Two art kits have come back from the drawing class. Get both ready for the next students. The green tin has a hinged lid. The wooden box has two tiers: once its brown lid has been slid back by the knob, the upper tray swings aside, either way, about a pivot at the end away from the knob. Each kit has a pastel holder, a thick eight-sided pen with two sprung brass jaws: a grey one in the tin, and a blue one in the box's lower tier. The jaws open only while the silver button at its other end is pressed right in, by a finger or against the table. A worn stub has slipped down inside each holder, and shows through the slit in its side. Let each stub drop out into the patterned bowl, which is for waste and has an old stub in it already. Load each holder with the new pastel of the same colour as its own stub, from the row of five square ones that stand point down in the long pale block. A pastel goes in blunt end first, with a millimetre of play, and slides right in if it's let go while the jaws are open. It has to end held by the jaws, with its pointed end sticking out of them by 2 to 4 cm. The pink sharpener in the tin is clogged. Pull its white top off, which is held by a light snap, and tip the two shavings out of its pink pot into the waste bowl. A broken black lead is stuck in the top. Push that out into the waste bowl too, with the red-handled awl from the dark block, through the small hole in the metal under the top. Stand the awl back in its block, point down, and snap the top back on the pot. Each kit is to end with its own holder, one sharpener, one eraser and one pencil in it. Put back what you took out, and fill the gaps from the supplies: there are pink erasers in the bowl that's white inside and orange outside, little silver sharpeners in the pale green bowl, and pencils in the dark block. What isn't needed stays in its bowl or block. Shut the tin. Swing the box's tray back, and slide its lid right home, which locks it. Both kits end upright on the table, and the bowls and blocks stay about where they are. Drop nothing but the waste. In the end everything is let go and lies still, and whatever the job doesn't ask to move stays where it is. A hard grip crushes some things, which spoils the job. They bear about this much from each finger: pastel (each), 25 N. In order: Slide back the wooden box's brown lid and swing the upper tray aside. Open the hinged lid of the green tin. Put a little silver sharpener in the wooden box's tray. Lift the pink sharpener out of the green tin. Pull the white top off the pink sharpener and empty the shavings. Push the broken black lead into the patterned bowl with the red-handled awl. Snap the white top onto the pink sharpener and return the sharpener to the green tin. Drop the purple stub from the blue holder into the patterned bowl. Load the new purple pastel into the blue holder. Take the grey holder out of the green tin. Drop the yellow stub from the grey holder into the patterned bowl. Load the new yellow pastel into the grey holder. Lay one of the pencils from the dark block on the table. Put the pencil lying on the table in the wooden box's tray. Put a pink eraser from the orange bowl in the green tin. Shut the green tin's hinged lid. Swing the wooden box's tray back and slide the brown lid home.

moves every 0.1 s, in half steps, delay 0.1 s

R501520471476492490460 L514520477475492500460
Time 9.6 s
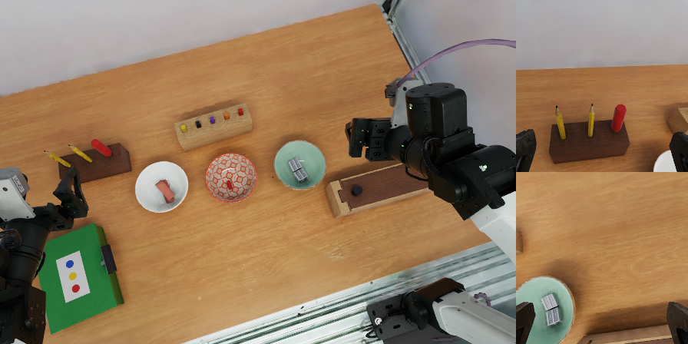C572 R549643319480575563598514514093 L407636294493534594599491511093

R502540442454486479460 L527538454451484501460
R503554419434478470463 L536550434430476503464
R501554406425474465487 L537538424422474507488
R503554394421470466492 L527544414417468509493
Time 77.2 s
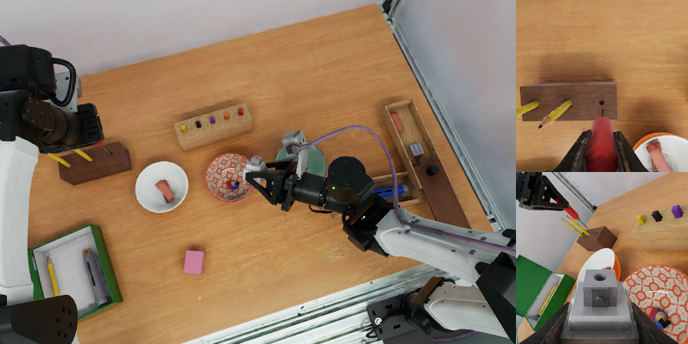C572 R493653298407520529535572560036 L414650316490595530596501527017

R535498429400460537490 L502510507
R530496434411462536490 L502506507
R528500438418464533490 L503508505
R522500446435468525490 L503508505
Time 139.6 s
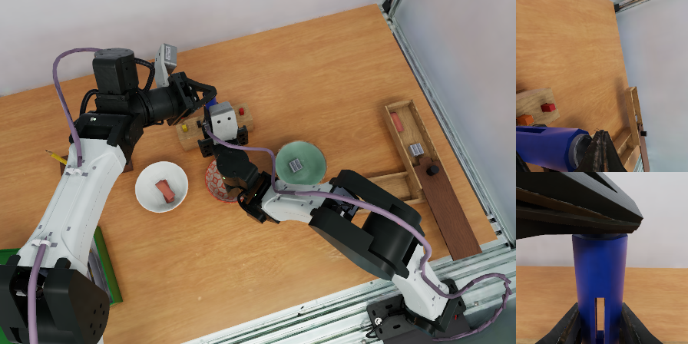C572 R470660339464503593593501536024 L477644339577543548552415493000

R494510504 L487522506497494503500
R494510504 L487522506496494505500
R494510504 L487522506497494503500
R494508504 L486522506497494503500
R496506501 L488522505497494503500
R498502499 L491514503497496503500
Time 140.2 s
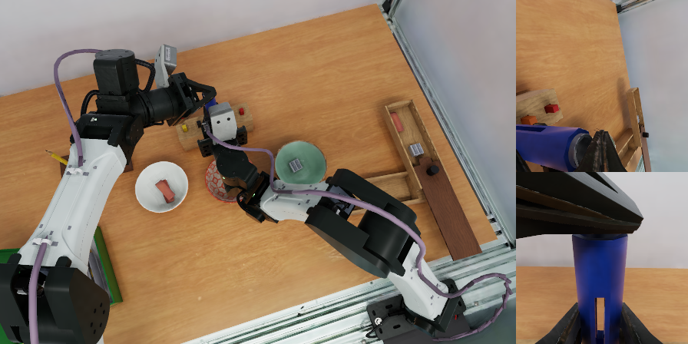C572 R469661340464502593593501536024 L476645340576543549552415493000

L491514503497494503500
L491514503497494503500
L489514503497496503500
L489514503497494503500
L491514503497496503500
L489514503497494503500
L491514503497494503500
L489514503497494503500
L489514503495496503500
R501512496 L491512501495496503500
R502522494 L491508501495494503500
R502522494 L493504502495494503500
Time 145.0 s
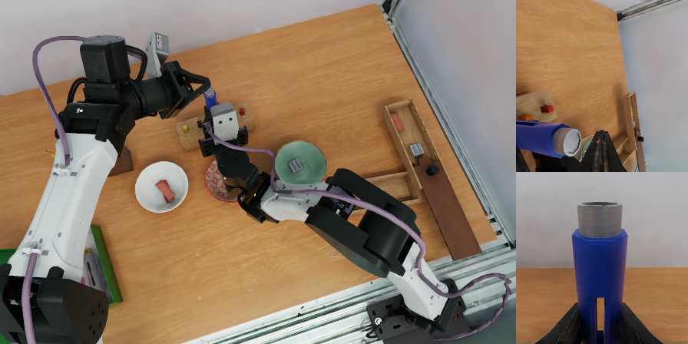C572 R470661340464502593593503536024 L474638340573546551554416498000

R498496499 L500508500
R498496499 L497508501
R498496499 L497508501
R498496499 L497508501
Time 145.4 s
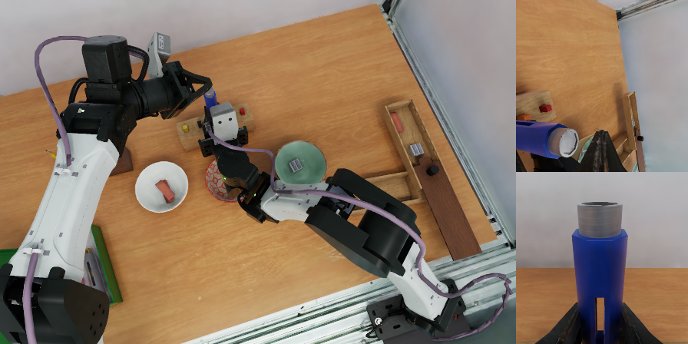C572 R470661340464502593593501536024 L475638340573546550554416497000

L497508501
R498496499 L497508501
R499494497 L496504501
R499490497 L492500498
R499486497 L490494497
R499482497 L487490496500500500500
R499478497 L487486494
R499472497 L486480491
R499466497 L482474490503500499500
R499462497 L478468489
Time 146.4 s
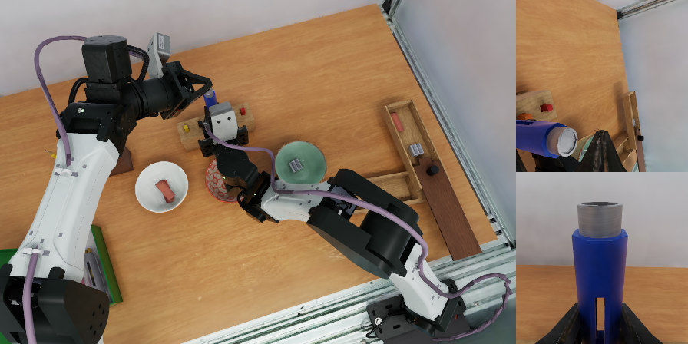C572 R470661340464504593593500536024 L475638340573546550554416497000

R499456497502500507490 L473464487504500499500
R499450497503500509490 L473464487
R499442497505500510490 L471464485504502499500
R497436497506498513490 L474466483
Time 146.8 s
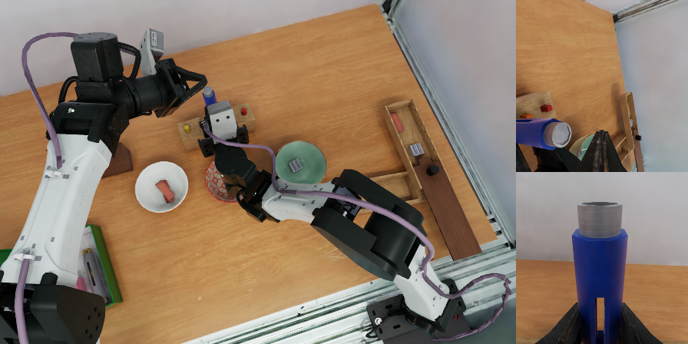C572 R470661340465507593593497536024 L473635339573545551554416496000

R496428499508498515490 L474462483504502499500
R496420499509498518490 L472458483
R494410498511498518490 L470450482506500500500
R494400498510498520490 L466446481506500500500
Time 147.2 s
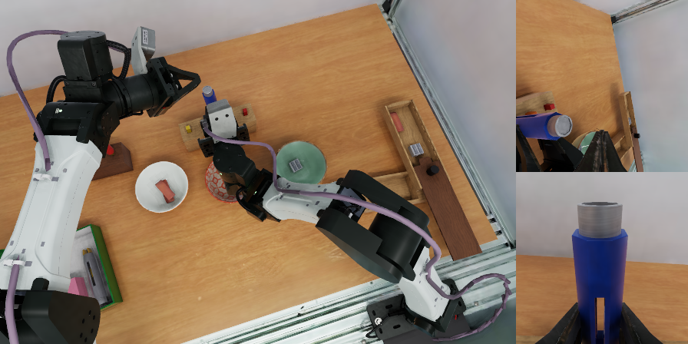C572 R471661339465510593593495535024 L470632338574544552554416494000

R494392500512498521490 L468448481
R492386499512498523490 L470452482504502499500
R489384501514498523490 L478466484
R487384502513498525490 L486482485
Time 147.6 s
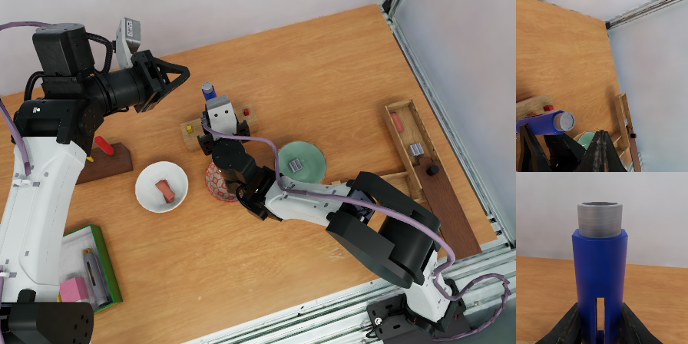C572 R471657339466511593593493535024 L466625337573542553554416491000

R482390503515498526490 L489490488
R481398500513498525490 L491490489
R476410496513498525490 L491490489
R471418493514496523490 L490488491
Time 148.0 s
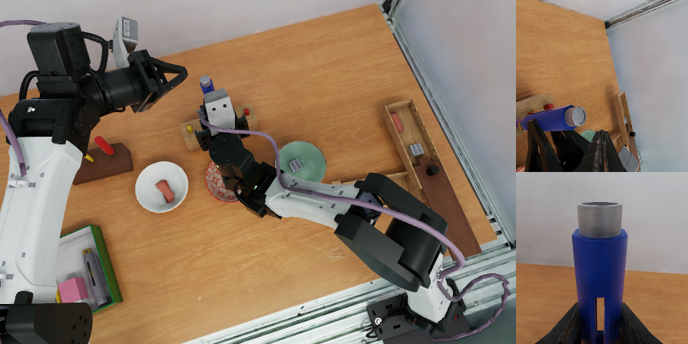C572 R471653340467511594594493534024 L466625337574542553554416491000

R468418494513496525490 L492488491
R470422495513496525490 L494490494
R468432490513494525490 L497492497
R466442487512494523490
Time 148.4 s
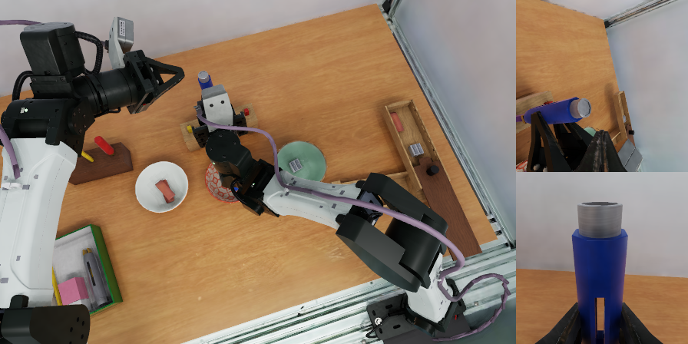C572 R470650341468510594594494533024 L465624336574542553554416492000

R464448486512494523490
R464448488512492523490 L499504502
R466452489510492522490 L499504502
R466458489508490521490 L499504502
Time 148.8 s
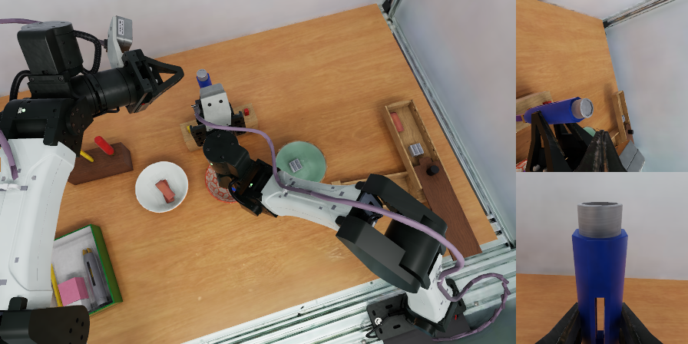C572 R470648341469508595595494531024 L465623335574542553554416491000

R466460489508490521490 L499504502
R466460487508490521490 L499504502
R466460487508490521490
R468466488508490520490 L501504503
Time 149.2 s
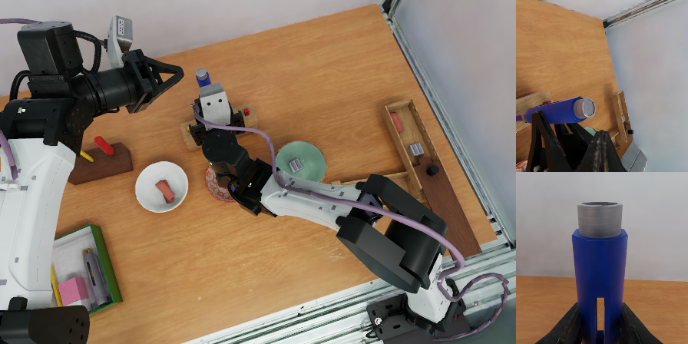C572 R469647340469507595595495531024 L465623335574542553554416491000

R475474492507490517490
R484486497504492514490
R494496500501496509490
hold
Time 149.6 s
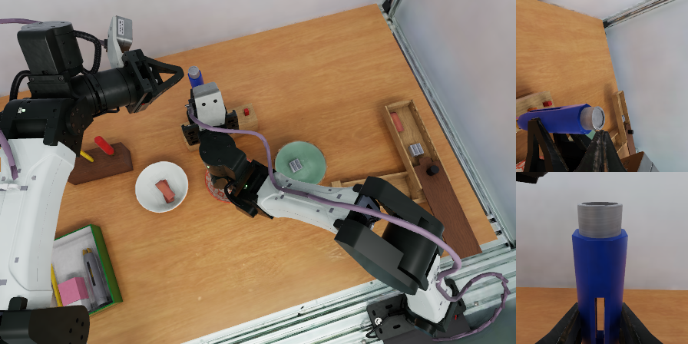C572 R466643339466502594594500534024 L465623335574542553554416491000

hold
hold
hold
hold
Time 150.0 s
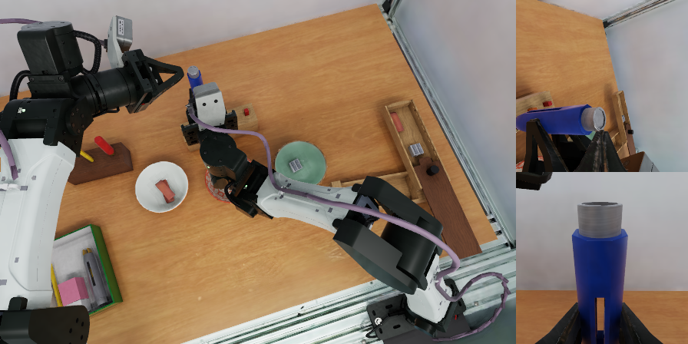C572 R465643339465501594594502535024 L465623335574542553554416491000

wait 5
R501502503 L513494513
R501500503 L527484521
R499504502 L530494524
R500508500 L529524522492498499500
R499520502 L522570511484496499500
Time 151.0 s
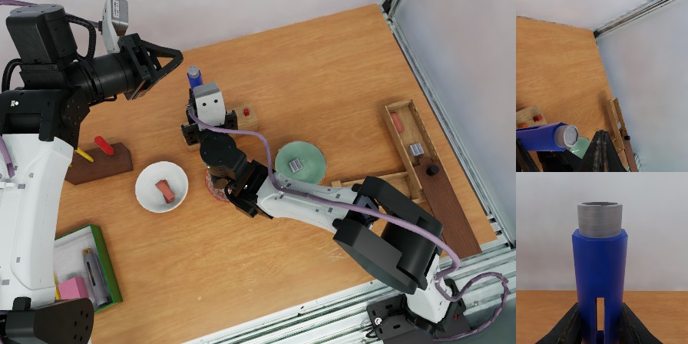C572 R465643339465501594594502535024 L467616338574538555554417484000

R501532503 L511590510484496499500
R501530503 L505588510485496500500
R502520501 L502560507492496499500
R504508501 L504544508
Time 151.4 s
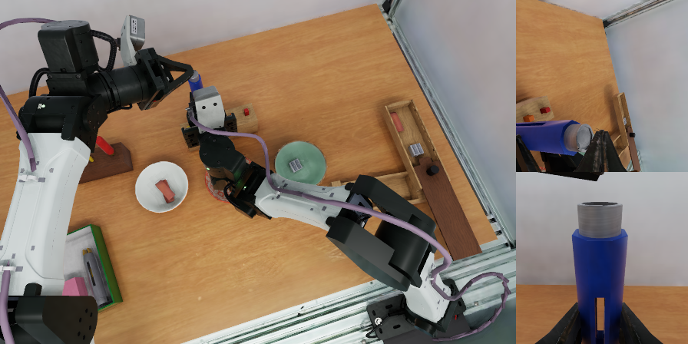C572 R465646339465502594594501535024 L468627339575541552553416490000

R504506499 L504552506
R504506499 L504546501
R504508499 L503542497
R504508499 L504540495494496500500
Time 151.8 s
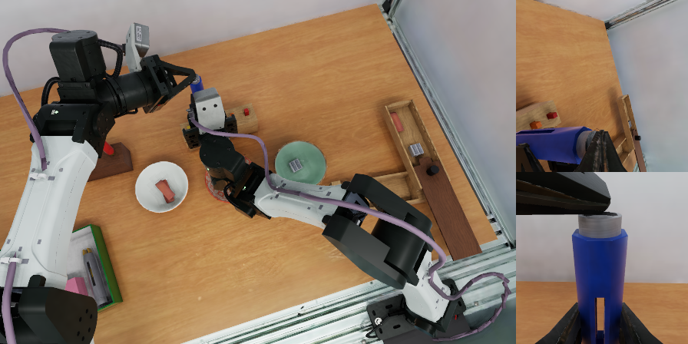C572 R465649340465503594594500535024 L468631340575539553553416488000

R505514497 L502548492491496501500
R505516497 L502550492489496501500
R505514497 L503548490487496500500
R505504497 L501546490487496500500
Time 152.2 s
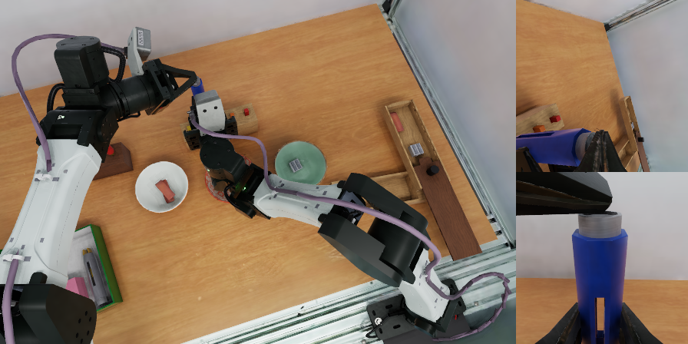C572 R465651340465504594594500535024 L468634341575538554553416486000

R505498497 L501544490487496500500
R506494496 L500548487487496500500
R506492496504500506490 L500546487485496501500
R505490497504500506490 L500544487485496501500
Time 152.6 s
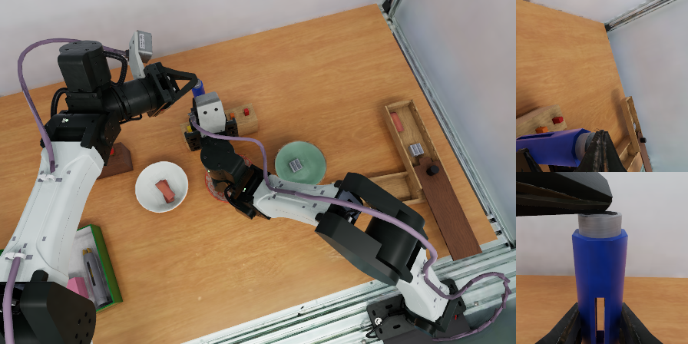C572 R465653340465505594594500535024 L468635341575537555553417484000

R505486497504500506490 L500540487483496501500
R503488497504500506490 L500540487483496501500
R503488499 L499540489483496501500
R503488499 L499542489483496501500
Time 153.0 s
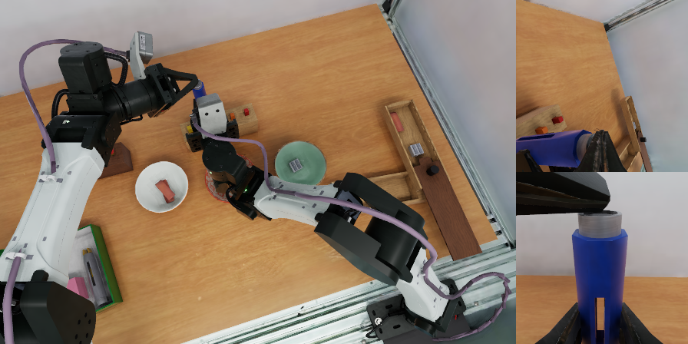C572 R466653339465504594594500535024 L469636340575537555553417484000

R500488500 L499540489483496501500
R500488500 L497538491485496501500
R501484503 L499534491485496501500
R501480503 L500528494487498500500
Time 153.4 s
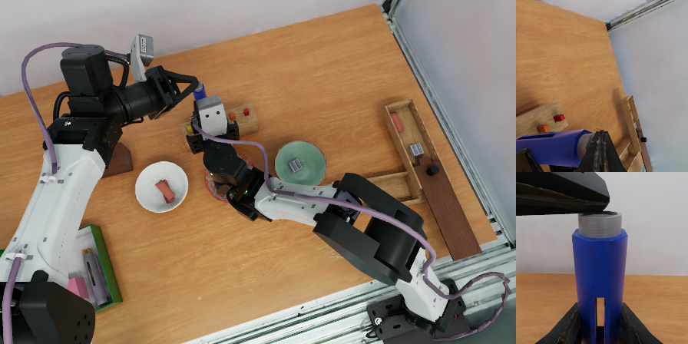C572 R466654339464504593593500536024 L468637340575538555553416486000

R501478503 L500524494489498501500
R499478502 L502522494489500501500
R501478503 L502522494491500501500
R501478503 L502520494491500501500
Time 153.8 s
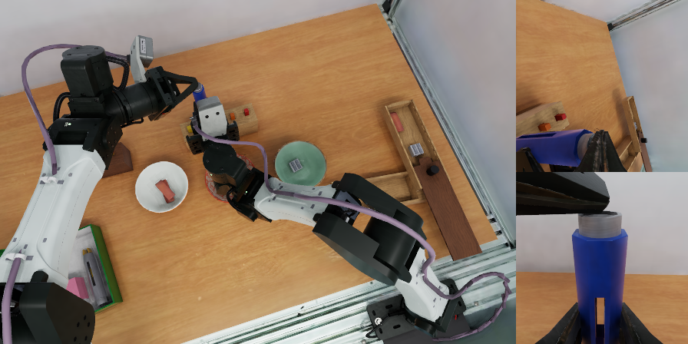C572 R465655339464504593593500536024 L468637340574538555553416487000

R499480502 L502520494492500499500
R499480502 L502520494492500499500
R499480502 L502520494492500499500
R499480502 L502520494494502500500
R499480502 L502520494494502500500
R499480502 L502520494494502500500
R499480502 L502520494494502500500
R499480502 L502520494494502500500
R499482502 L502520494494502500500
R499482502 L502520494494502500500
R500482500 L502520494494502500500
R500482500 L502518494494502500500
R500482500 L502518494494502500500
R499482502 L502520494494502500500
R499482502 L502520494494502500500
R499482502 L502520494494502500500
R500486500 L504520495494502500500
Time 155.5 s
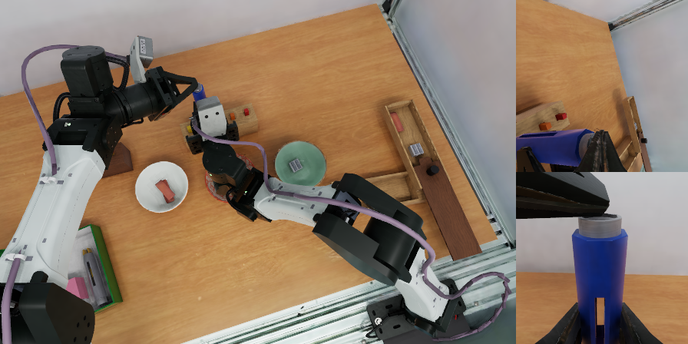C572 R465654339465504593594500535024 L468637340574538555553416487000

R500486500 L504520495494502500500
R500488500 L502520494492502499500
R500488500 L502520494492502499500
R498488499 L504520495494502500500
R498488499 L502520494494502500500
R498488499 L502520494494502500500
R500490500 L502520494494502500500
R500490500 L504522495492502499500
R500490500 L502522494492502499500
R500490500 L502522494492502499500
R500490500 L501520496492502499500
R500490500 L501516496492502499500
R501492498 L501514496492502499500
R500490500 L501512496494500500500
R500494500 L501510498494500500500
R500498500 L501508498494500500500
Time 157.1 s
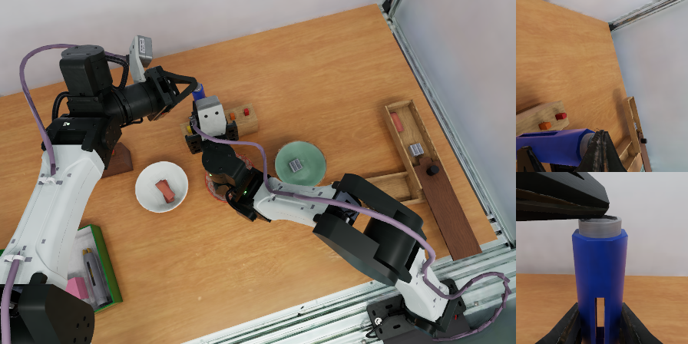C572 R465654339465504593594500535024 L468637340574539555553416488000

R500500500 L503506499494502500500
R500502500 L503504499494502500500
R500504500 L503502499
R500510500 L502502501
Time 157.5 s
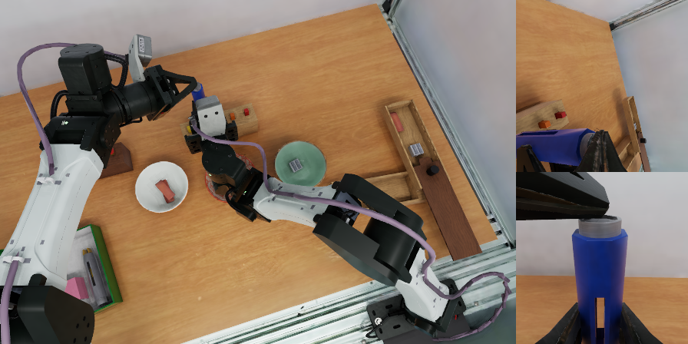C572 R465653339464503593593500536024 L468636339573540555553416489000

R502512501 L502502501
R502514501 L501500503
R500514500 L501500503
R500516500 L501498504
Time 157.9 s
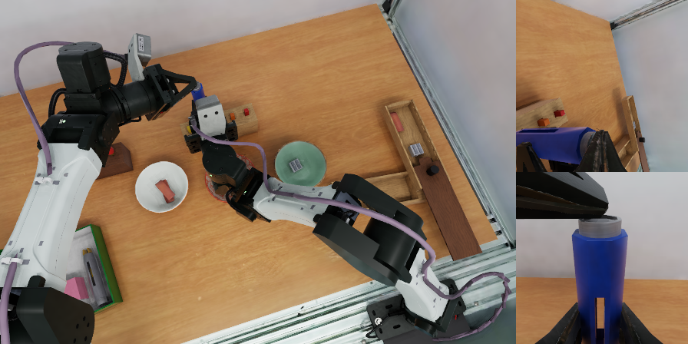C572 R465652339464502593593501536024 L468636339573540555553416490000

R502518501 L501498504
R502522501 L501498504
R502524501 L500496506
R502524501 L500490506
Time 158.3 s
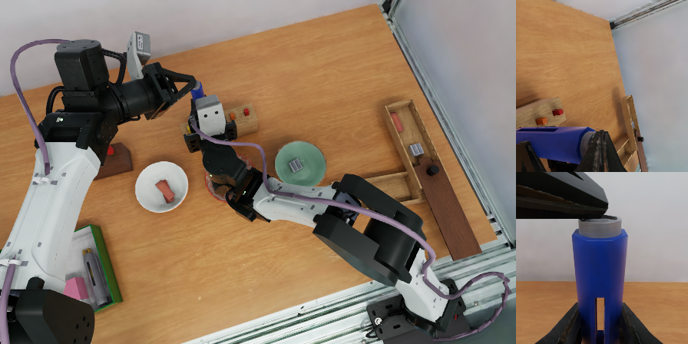C572 R465651338464500593593502536024 L468635339573541554553416491000

R504526501496500494490 L500484506
R504528501496500494490 L501482509
R502528501494500494490 L501478511
R502530501494500492490 L500474515506502500500
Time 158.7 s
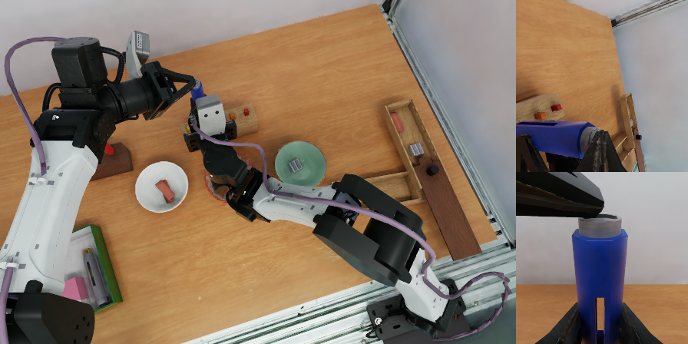C572 R465650338464499593593503536024 L468633338573543553554416494000

R502530501494500492490 L494472511509502499500
R502530501494500492490 L489470509513502500500
R502530501494500492490 L489470509513502500500
R502530501494500492490 L488468505515504500500
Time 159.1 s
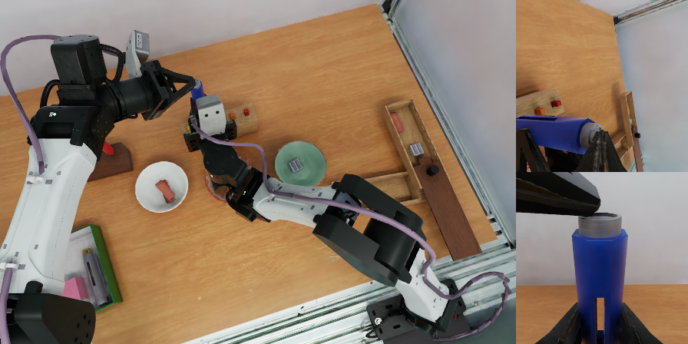C572 R465650338464499593593504536024 L468633337573544552554416496000

R502528501494500492490 L485466501515504500500
R502524501496500492490 L482464498517504499500
R502522501498500493490 L478460497517504499500
R501520498498500493490 L473458498519502500500
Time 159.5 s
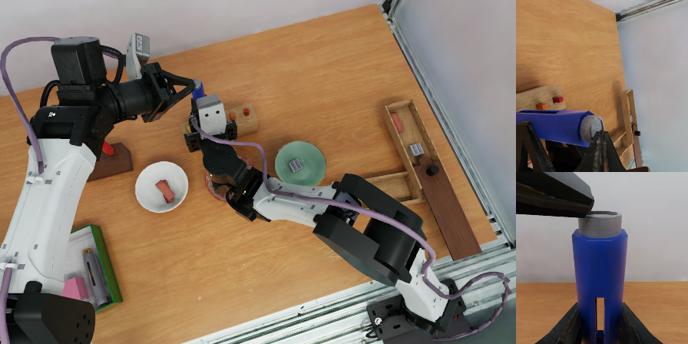C572 R465651339465500594594503535024 L468635336574546550553415499000

R497518495498498493490 L476452503523502501500
R492520491498496493490 L485430514532504500500
R494522492496498492490 L491414520540506500500
R494522492496498492490 L493408523542506501500
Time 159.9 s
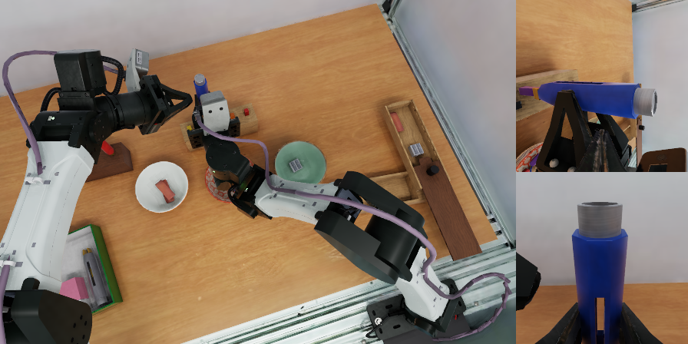C572 R467651341466500594594504534024 L465641333573550546553416508000

R494520492498498493490 L492406525542506501500
R494520492498498493490 L492406525542504501500
R494520492498498493490 L492406525542504499500
R496520494498498493490 L495414522538504500500
